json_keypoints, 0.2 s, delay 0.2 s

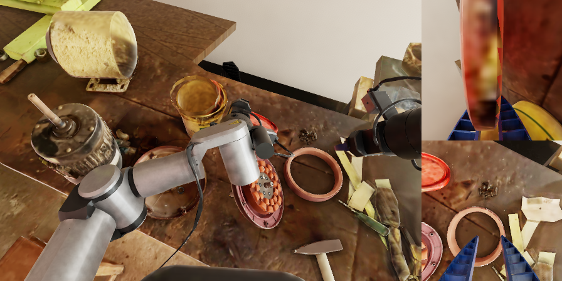R 436 -342 123, 37 15 -91, 17 -98 -10, 35. L 577 -68 68, 79 -5 -61, -57 29 -77, 18. Camera 128 -15 659, 51 2 -86, 5 -100 0
{"right": {"points": [391.2, -360.7, 232.9, 431.5, -315.1, 125.8, 440.7, -369.5, 120.4]}, "left": {"points": [481.7, -62.6, 141.2, 565.9, -62.6, 53.6, 587.6, -73.5, 82.8]}}

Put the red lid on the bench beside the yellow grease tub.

{"right": {"points": [380.9, -372.5, 184.0, 410.1, -344.8, 67.6, 410.1, -400.2, 67.6]}, "left": {"points": [480.0, -63.7, 134.0, 568.6, -66.0, 52.4, 580.2, -71.9, 67.6]}}
